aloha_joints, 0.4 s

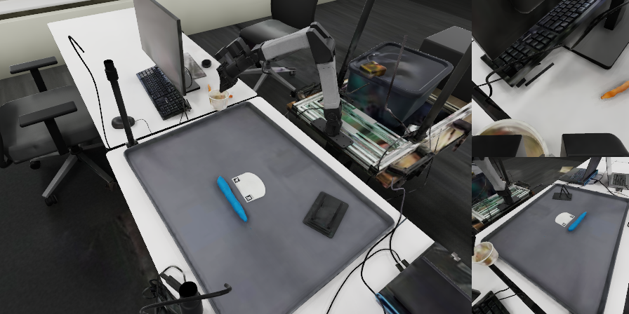R joints -55 112 83 -14 -8 1, 314 -404 89, 54 -52 -66, -76 -64 -11, 5. Camera 861 540 799, -38 -57 -73, -84 54 2
[-0.959, 1.949, 1.454, -0.240, -0.142, 0.026, 0.07]

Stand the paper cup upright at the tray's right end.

[-0.864, 1.737, 1.227, -0.184, -0.151, 0.011, 0.05]
